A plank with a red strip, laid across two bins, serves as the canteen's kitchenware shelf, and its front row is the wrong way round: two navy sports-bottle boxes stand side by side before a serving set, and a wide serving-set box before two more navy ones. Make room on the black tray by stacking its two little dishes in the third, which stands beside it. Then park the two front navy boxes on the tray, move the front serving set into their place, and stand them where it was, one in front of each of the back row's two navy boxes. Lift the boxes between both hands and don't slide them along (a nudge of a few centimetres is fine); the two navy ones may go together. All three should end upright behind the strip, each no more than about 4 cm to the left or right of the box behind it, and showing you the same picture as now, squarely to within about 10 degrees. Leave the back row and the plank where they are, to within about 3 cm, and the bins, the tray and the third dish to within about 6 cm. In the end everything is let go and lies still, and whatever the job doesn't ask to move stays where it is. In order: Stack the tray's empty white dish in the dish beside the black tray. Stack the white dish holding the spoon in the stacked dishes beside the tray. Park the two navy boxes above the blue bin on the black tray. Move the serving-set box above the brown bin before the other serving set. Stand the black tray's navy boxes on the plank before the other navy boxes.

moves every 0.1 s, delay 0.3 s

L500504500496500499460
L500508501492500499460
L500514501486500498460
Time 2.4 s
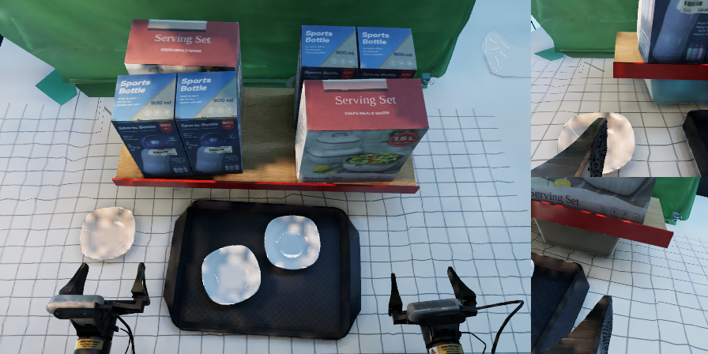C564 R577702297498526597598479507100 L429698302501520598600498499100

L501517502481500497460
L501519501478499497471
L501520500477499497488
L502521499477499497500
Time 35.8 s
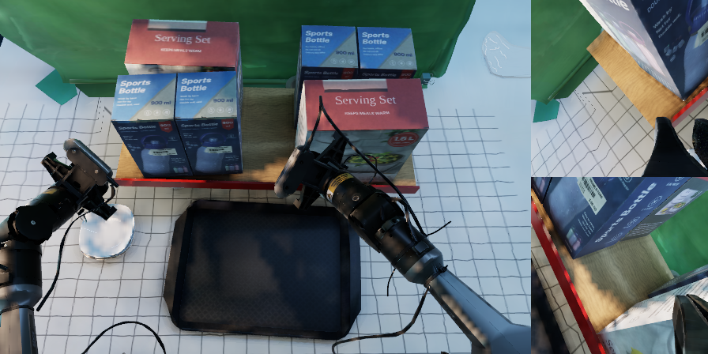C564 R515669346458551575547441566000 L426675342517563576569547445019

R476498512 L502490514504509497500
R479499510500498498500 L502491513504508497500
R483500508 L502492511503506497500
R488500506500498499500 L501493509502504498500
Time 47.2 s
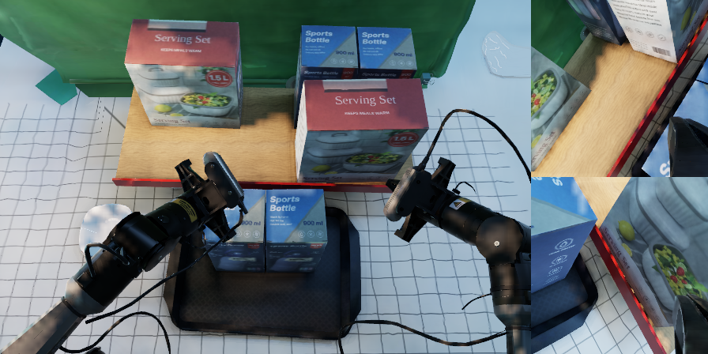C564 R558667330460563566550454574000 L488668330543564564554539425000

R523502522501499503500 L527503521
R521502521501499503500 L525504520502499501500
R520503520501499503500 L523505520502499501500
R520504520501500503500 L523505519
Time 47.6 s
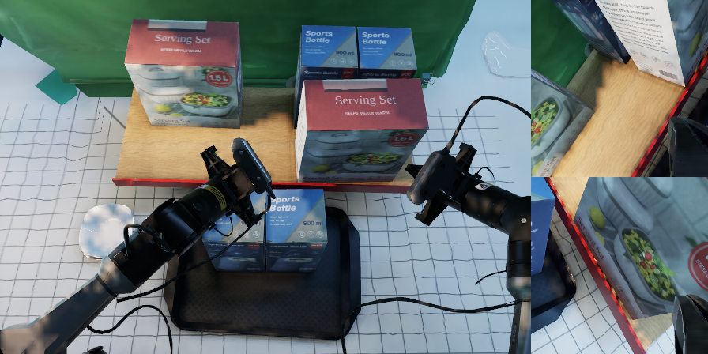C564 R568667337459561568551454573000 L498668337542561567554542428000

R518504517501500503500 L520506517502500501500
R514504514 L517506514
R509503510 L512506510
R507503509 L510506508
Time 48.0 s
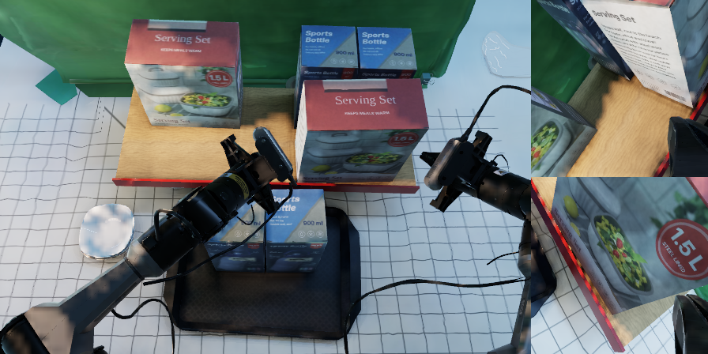C564 R575667343459559569552453571000 L505668343541559569555544429000

R507503508 L509505507
R507504508500499503500 L509505508501500501500
R507504508 L509506508
R506504508 L508507507
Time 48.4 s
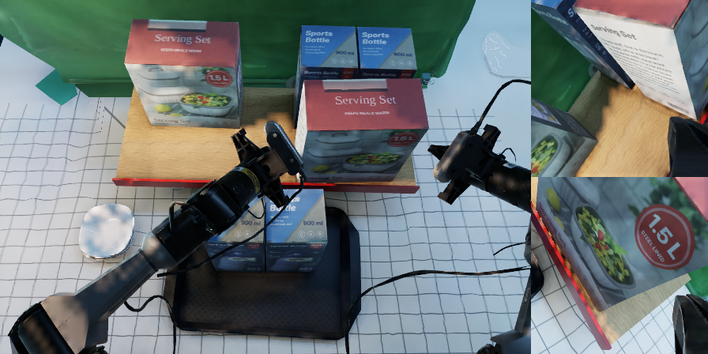C564 R579667346459558570553453570000 L509668346541558570555545430000

R506504507 L509507507
R504503505 L507506505
R502503504 L504506504
R501503503 L502506503
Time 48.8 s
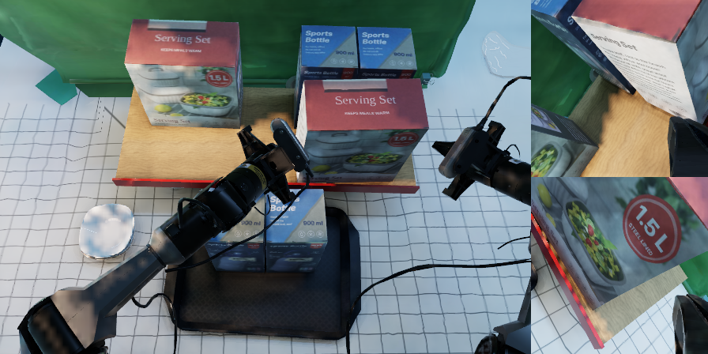C564 R581667348458558570553453570000 L511668347541558571555546430000

R500503502 L502506502
R500504502 L502506502
R500504502 L502506502
R500503501 L501505502
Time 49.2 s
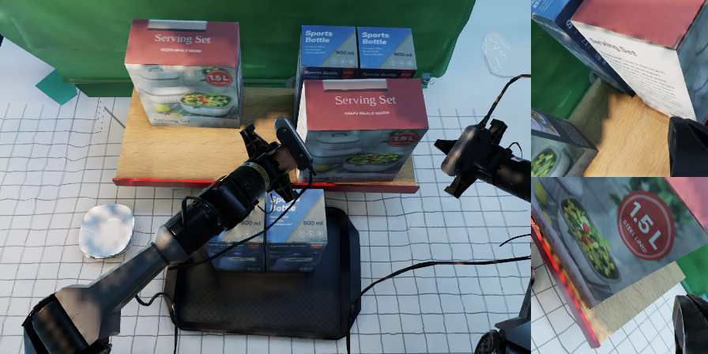C564 R582667349458558570553453570000 L512668348541558571555546430000

R500502500 L501503501
hold
hold
hold
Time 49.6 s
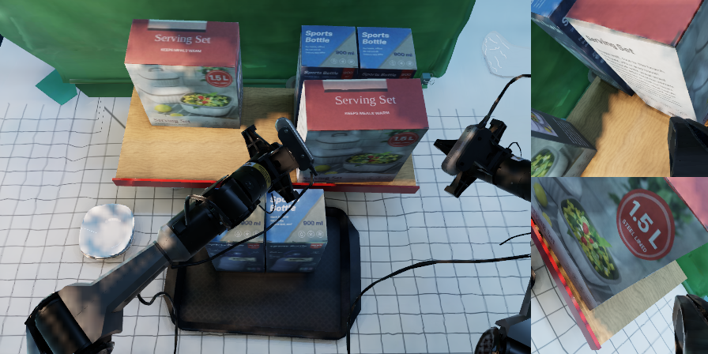C564 R582668349457557570553454571000 L513669348541558570555546430000

R499503510 L500502510
R499505519 L501504520
R497506532 L501506532
R496506540 L500507539
R498503531 L499505530
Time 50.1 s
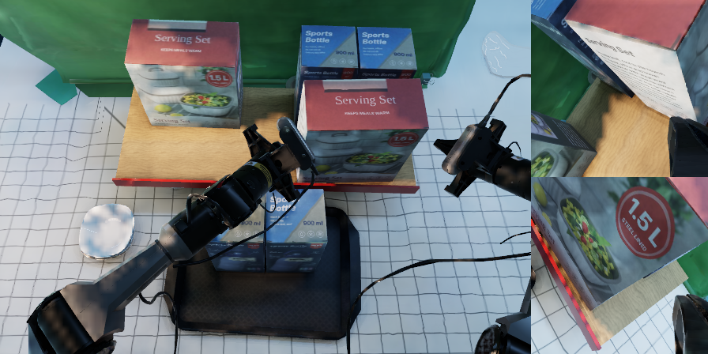C564 R582669350456557569553455571000 L513670349541558570554546430000

R499503525 L499504524
R499502523 L499503522
R493500517 L507501515
R487499510 L513501508
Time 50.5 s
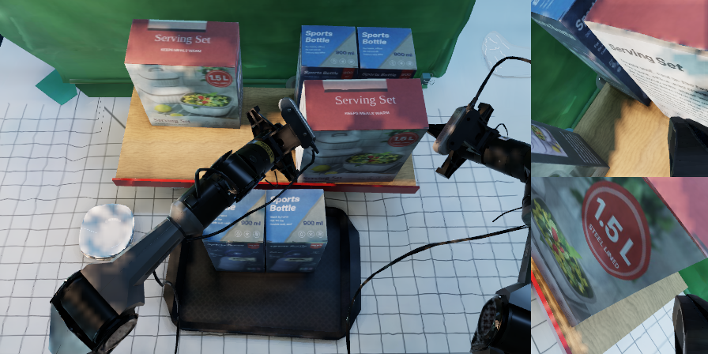C564 R581672361455558568553455572000 L514672361540558571554547430000

R476497501501499500500 L520500500500501498500
R470496497500496502500 L526500493499502497500
R468494494500494503500 L529496488500504496500
R464491491500492504500 L535493484501507494500
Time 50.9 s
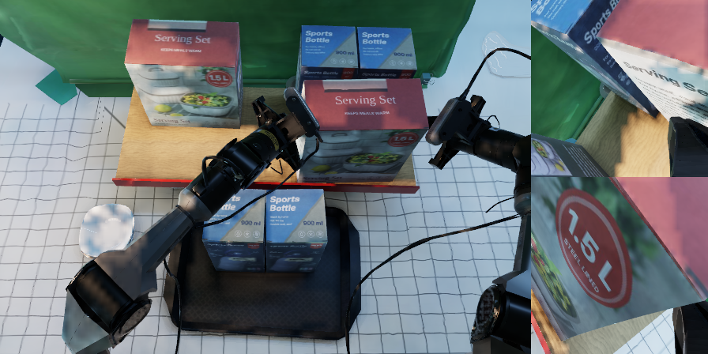C564 R578673365455557568553456572000 L517672366541557571555547431000

R463486490501492505500 L537485483503508492500
R461481490502491505500 L539477482506509490500
R461468490503491506500 L538464482507509489500
R461456489505491506500 L538450481508510489500
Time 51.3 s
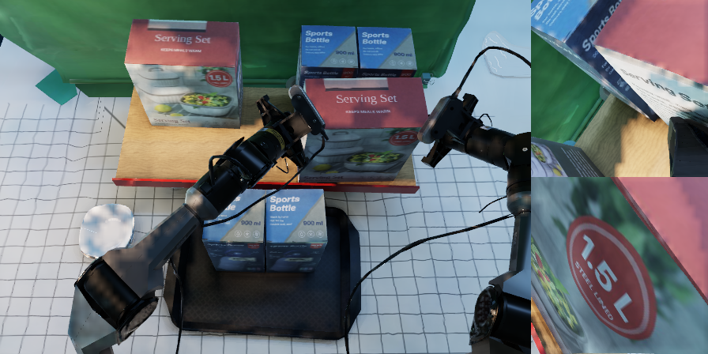C564 R576673366455557569553455572000 L518672366540557571556547431000

R453446488505491506500 L528442481507510489500
R444442485504490505500 L519436479507510489500
R445453482502489505500 L519447479506509489500
R436466479501489505500 L508455481507508489500
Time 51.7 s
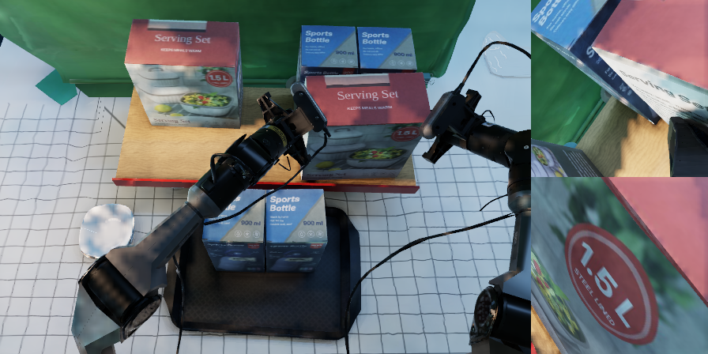C564 R577669368457555571556454569000 L519670367540557572556547432000

R428475477501489505500 L499459481507508489500
R434479479501489505500 L505462482508508489500
R436480479501490505500 L505461484509508488500
R434480480502491505500 L502462484509508488500
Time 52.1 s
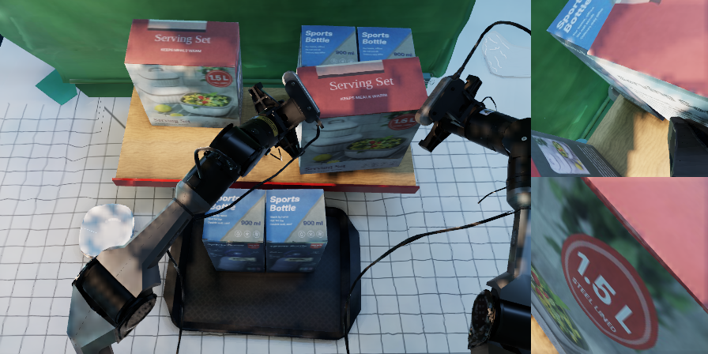C564 R570661368457554572556453568000 L512665366540559570555546430000

R429480481502492505500 L494463485508508488500
R427480481502493505500 L490462486509507488500
R427479481502493505500 L489463487509507489500
R428479482502494505500 L489463487509507489500
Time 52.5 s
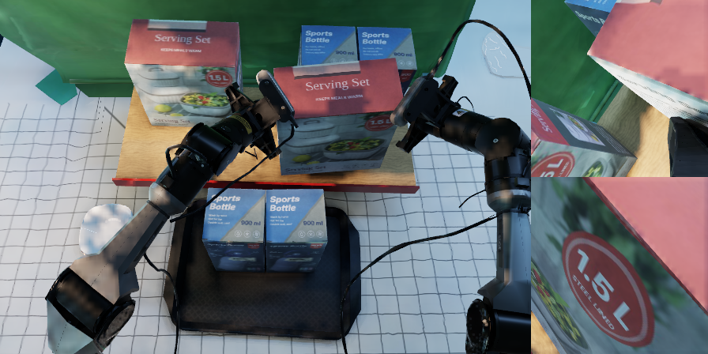C564 R561661368457555572556454569000 L503664366539560570555546430000

R430478482503494506500 L490464488509507489500
R430476484504494506500 L489466489508507490500
R429474487505495506500 L489468489507507490500
R431473489505495507500 L491470489507507491500
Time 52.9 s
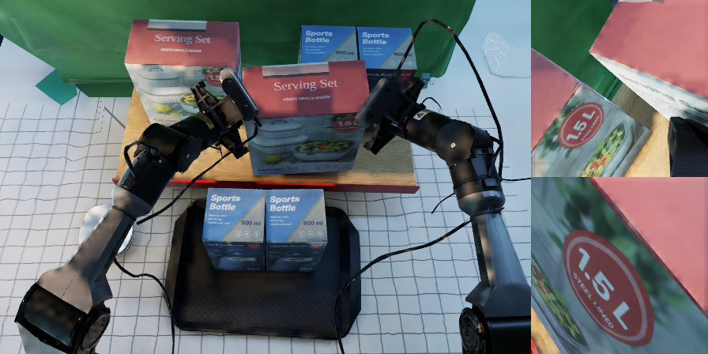C564 R546662367457556571555454570000 L489664367539560570555546430000

R430474490506495507500 L491473488506507491500
R429473491506495508500 L491475487505508492500
R431471491507496508500 L494477487503508492500
R430469491508496509500 L495478486503509493500
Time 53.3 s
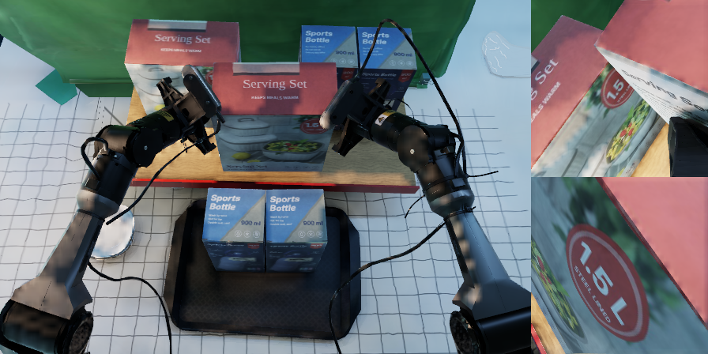C564 R532662366457557570554454571000 L475662368540557571555547431000

R429467491509496510500 L496481485502510493500
R429464492509495511500 L498482485501511493500
R428462492509495511500 L499483486501512494500
R428461491510494511500 L500484486501512494500
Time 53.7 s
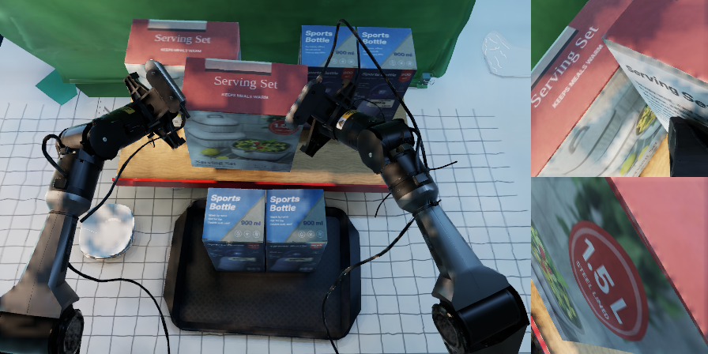C564 R519664367458559569553455571000 L461660370541555573557547433000

R429461489510494512500 L502485487501513494500
R428464487510494512500 L503489490500513494500
R426466487509494512500 L503493491500514494500
R440465486509494512500 L516491489500514493500
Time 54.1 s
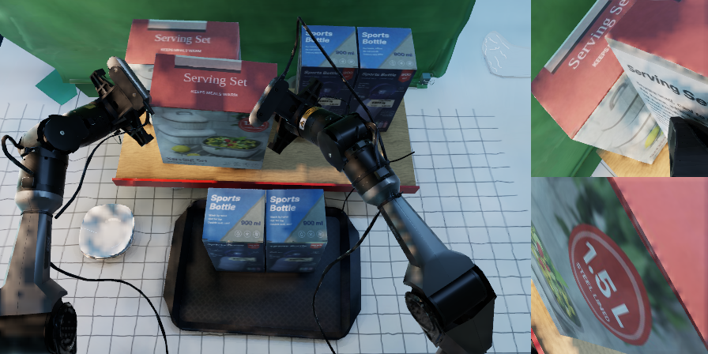C564 R505665369459559569553455571000 L447659372540554574557548434000

R449463484510493512500 L525490487500514493500
R457467484511493512500 L533496486500514493500
R459471486512493513500 L535505486500514493500
R461474486512493513500 L537510486499514493500
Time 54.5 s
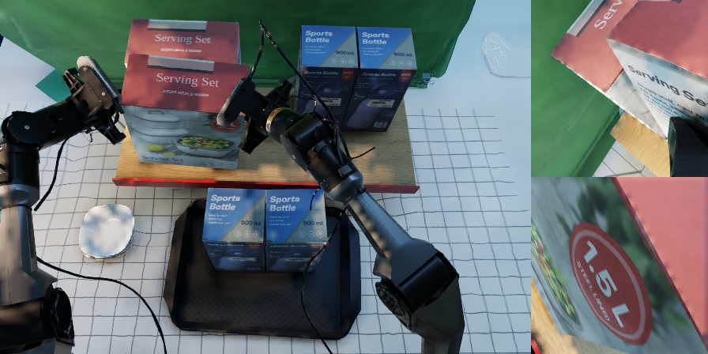C564 R493668370459561568553455572000 L436661374540554574557549433000

R463475486512493514500 L539512486499513493500
R465475485510494512500 L541508485498513493500
R468483484507494509500 L543509484496514494500
R474489485504495506500 L541510483494514495500
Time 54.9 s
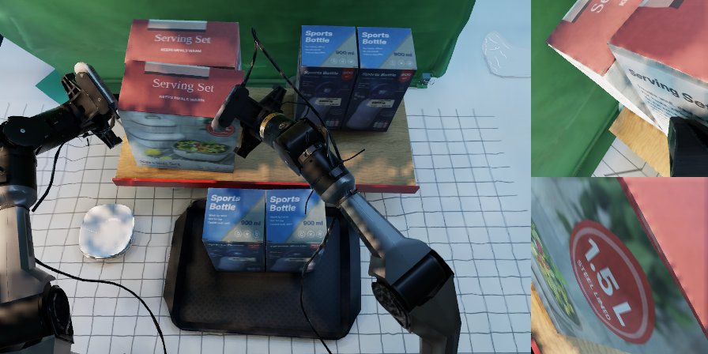C564 R491672371459559569554454571000 L433665374541554574556549433000

R479495486502495504500 L537511483493513495500
R485501489501496502500 L531516484493512496500
R491508491500498500500 L526521485493510497500
R498507495500499499500 L518518488494508498500
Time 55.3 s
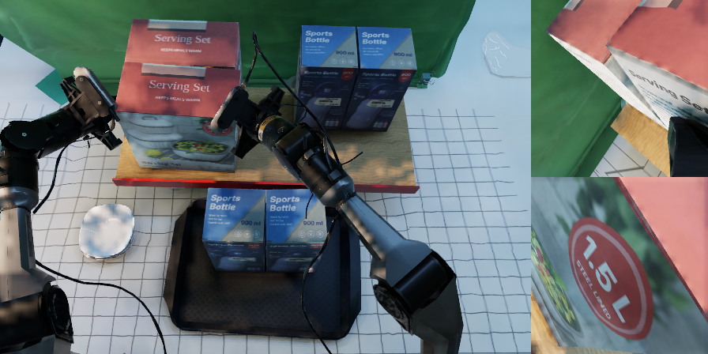C564 R489672371458556571555454570000 L432667374540553575557549435000

R505503499501501498500 L511514491495506499500
R511494500502502499500 L498508493496506499500
R517489500502503500500 L484506494496506499500
R516486499503502500500 L480504495497506499500
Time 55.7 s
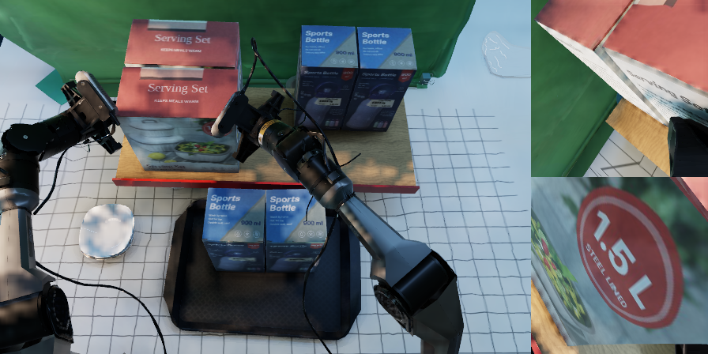C564 R490676370459559569554455571000 L431670374539555574557549434000

R512482490503502500500 L485498487499504499500
R507481481504501501500 L495493478500503498500
R504480473503500501500 L501491470500503498500
R500480471504500501500 L505489467500503498500
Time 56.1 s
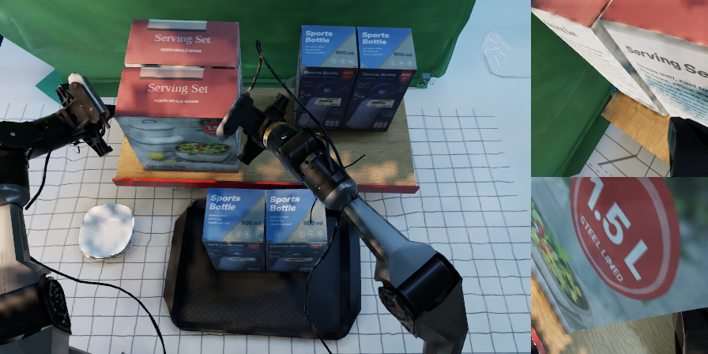C564 R493677370461561569555455571000 L427672373542558570553547429000

R498479474504499502500 L505489469500503498500
R499482478504500502500 L505491474500502498500
R500483483503500501500 L505493477500502498500
R500486488503500501500 L505495483500502498500
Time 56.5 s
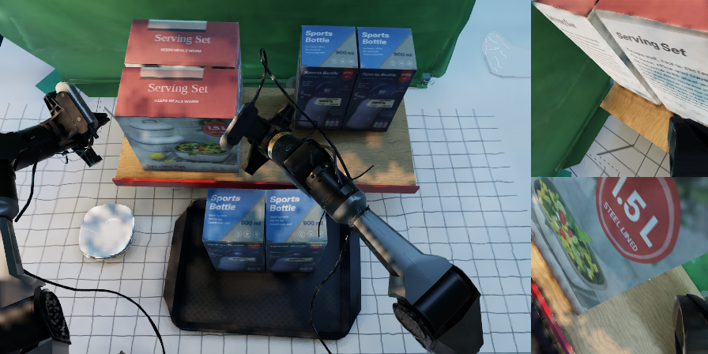C564 R495674362462561570555454570000 L425670366542558570553547429000

R500487490503500501500 L505495485500503498500
R501487490503500501500 L505495486500503497500
R501487489503499501500 L506495485500502497500
R500487489503499501500 L506495485500502498500
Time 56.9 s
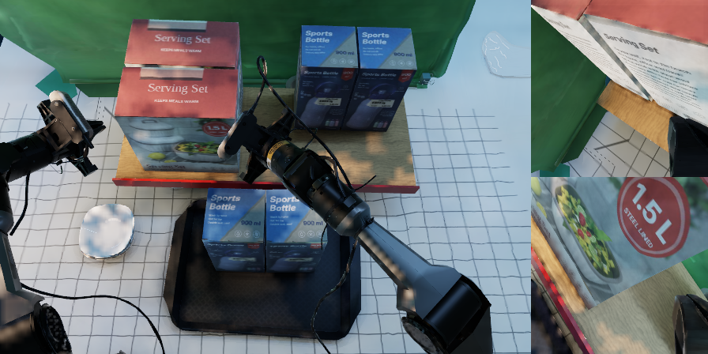C564 R495672357462560570556454569000 L424668361542558570553547430000

R500487489503499501500 L506495485500502498500
R500487490503500501500 L505496486500502498500
R500488493503500501500 L505497489500502498500
R500489495503500502500 L505498491500503498500
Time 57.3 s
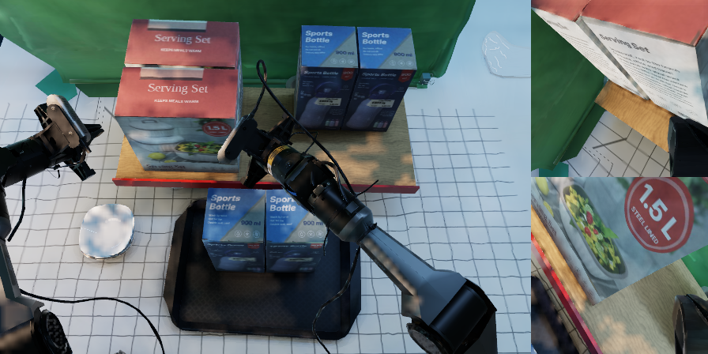C564 R495671355462560570555454569000 L424667358542557570553547430000

R500490497503500501500 L506498493500503498500
R500490497503499501500 L506498493500503498500
R500489498503499501500 L506498493500502498500
R500489498503499501500 L506498494500502498500
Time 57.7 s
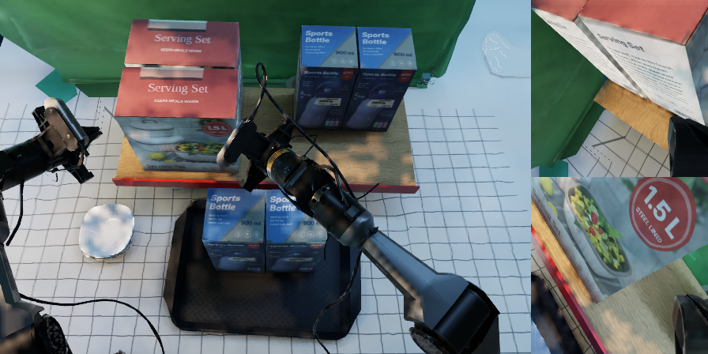C564 R495671353462560570556454569000 L424667357542558570553547430000

R500491498503499501500 L505498495
R499493499 L503499497
R499497500 L501499498
R499498500
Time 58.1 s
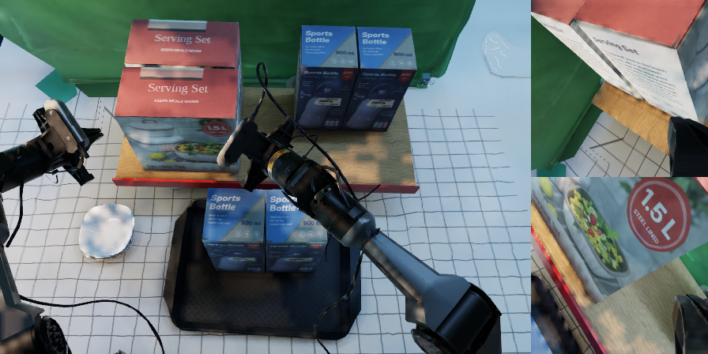C564 R495669353462559571556453569000 L425667356543557570553547429000

hold
hold
hold
hold
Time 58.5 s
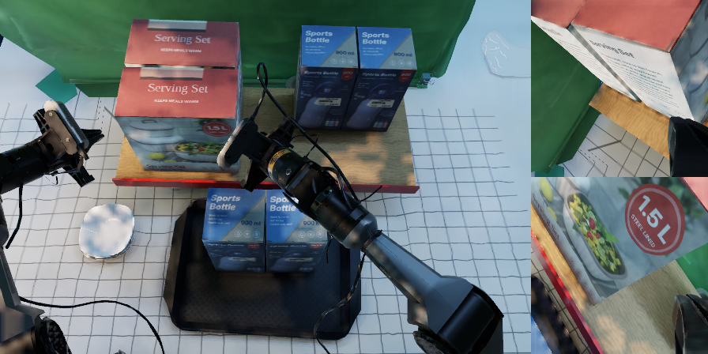C564 R495668353461558572555452568000 L425666355544557569552546429000

hold
R508500492499500500500 L508500492499500500500
R515500485498500501500 L515500485498501501500
R524501477497500501500 L523501477
R528501473496500501500 L529503472497501502500
R531502471496500501500 L532505470496501502500
R522501481497500501500 L521504480497500502500
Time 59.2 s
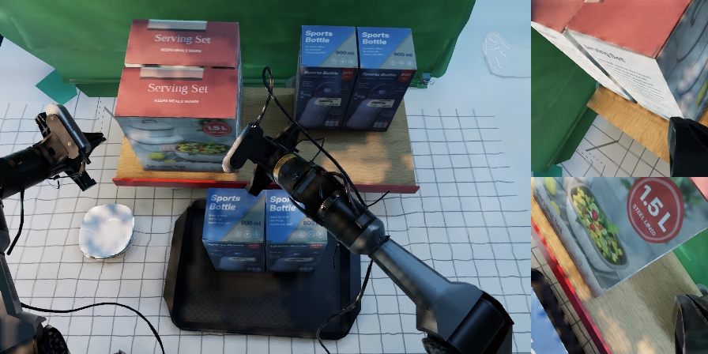C564 R498668349461559571555453569000 L428666352544557569552546428000

R523503481497501500500 L519505482498500502500
R526505479496501500500 L522506480498500502500
R532507474495500500500 L527507476498500503500
R526506480495500500500 L521505481498499503500
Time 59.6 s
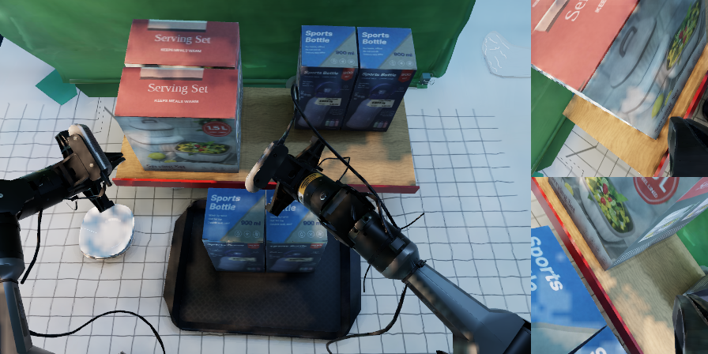C564 R506667340460560569556456571000 L438666342546560566549544425000

R526508479495500500500 L521506482498499503500
R529510477495501500500 L524508480498499502500
R534512474494501499500 L528509477498499502500
R527510480495500499500 L520507483
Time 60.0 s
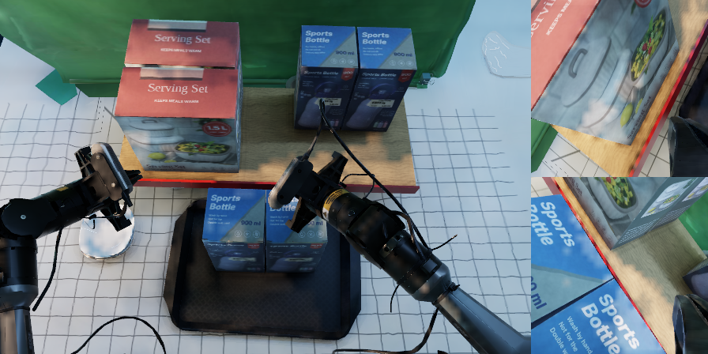C564 R515668332459562567556459572000 L446668333546563563546544423000

R525510481495500499500 L518507485499499502500
R524511482495500499500 L518507487499499503500
R523511482495500499500 L519507487
R520510484496500499500 L515505490
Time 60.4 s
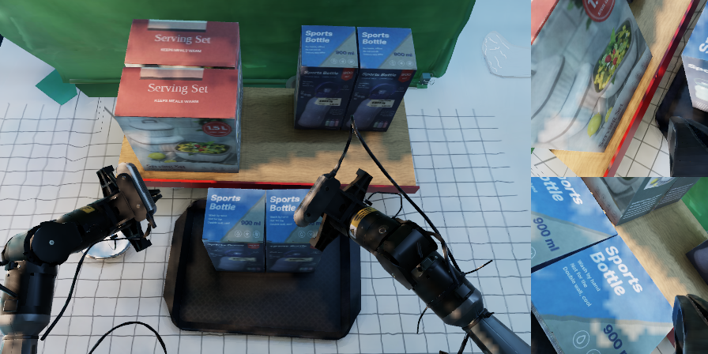C564 R524670325459564565557462573000 L455670325545565561544542421000

R516509487496500499500 L512504493500498501500
R511507491496500500500 L508502497
R509507493497500500500 L506501498
R508507493497500500500 L505501499502499501500
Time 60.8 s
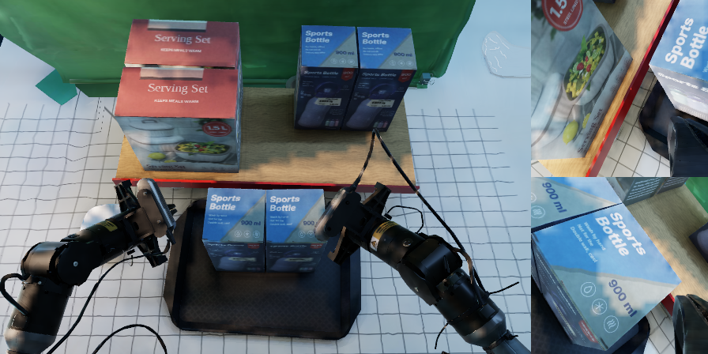C564 R531672319459566563557464574000 L462673319544568558543541420000

R508507493497500499500 L506500499
R507506494497500499500 L506500500
R508506494497500499500 L506500500502499501500
R508506494497500500500 L506500500
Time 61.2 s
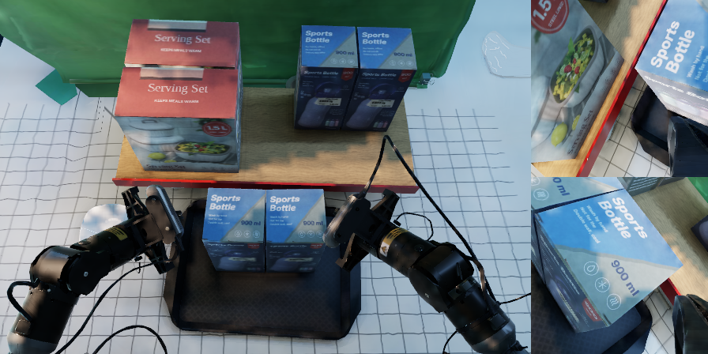C564 R535673317459566563557465574000 L464674317544569558542541419000

R505506495497500500500 L504499501
R503505496 L502498503
R501504498 L501498504
R501504498 L501497504
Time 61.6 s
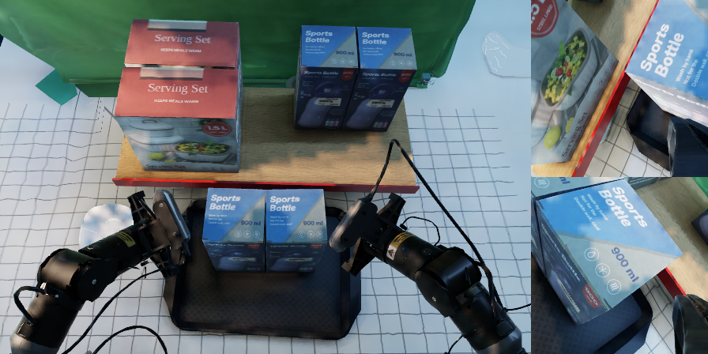C564 R537673315459567562557465575000 L466675315543570557542541419000

R501504498 L500497504
R501504499 L500497504
R501503499 L500497504
R500502499 L500499502
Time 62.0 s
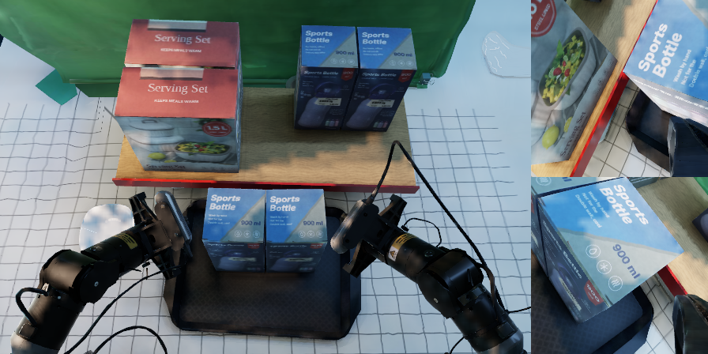C564 R537674315459567562557466575000 L466675315543570558542541419000

hold
hold
hold
hold
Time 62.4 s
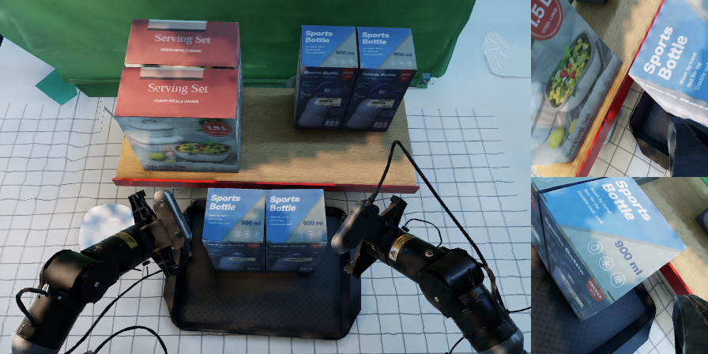C564 R537674315459568561557467575000 L466674316543568559543543420000

R499509503 L501509502
R499518505 L501517505
R498530509 L502529508
R497537512 L503536511
R496540514 L503541513
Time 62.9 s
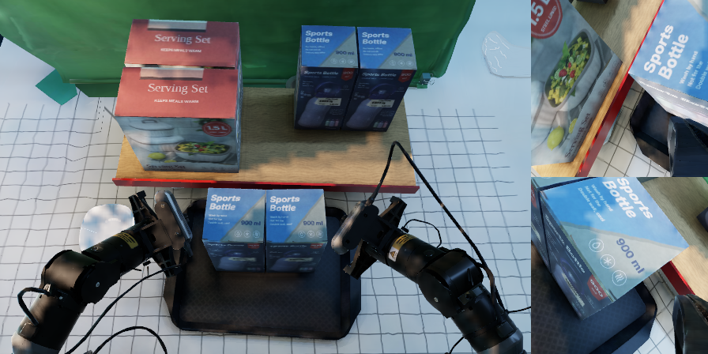C564 R537676314459569560557467576000 L466676316542568559543543420000

R496540515 L503542514
R497533513 L502537513
R498526511 L501529512
R491513508 L508517508
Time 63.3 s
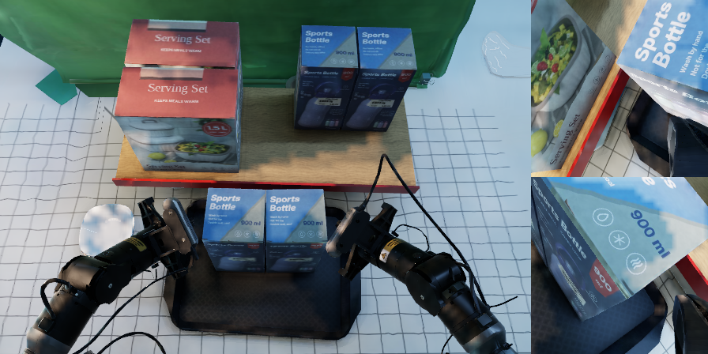C564 R537688317459569559556468576000 L467687318543567560542544421000

R484505506 L515509505
R480498505502500502500 L519503503499500499500
R479494505503499503500 L519500502499501499500
R480487506504499504500 L516495503500501497500
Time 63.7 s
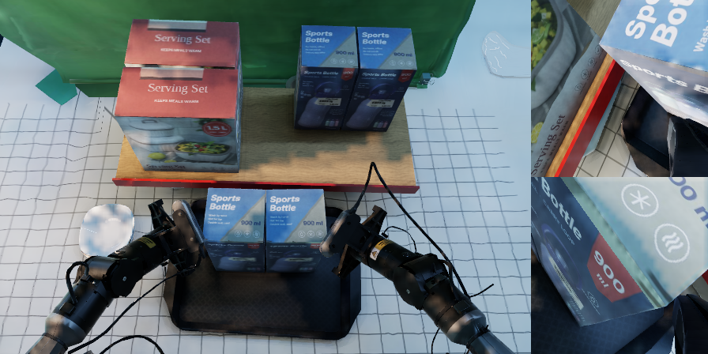C564 R535697319459569559556468576000 L469696321543568560542543420000

R481483506505499505500 L515491504501501496500
R480478508507498507500 L516486505503501495500
R479473509509497508500 L517481507505501494500
R479461510510497509500 L517469508506502493500
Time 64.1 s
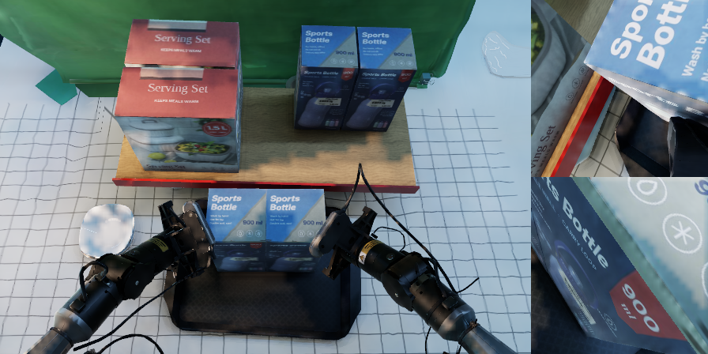C564 R531698319460570559556468576000 L472697321543568559542543420000

R478450511511498510500 L518457509507502492500
R484436509512498510500 L524443508509502492500
R490425508513498511500 L530432506510503491500
R497416505515498511500 L538425502511504490500
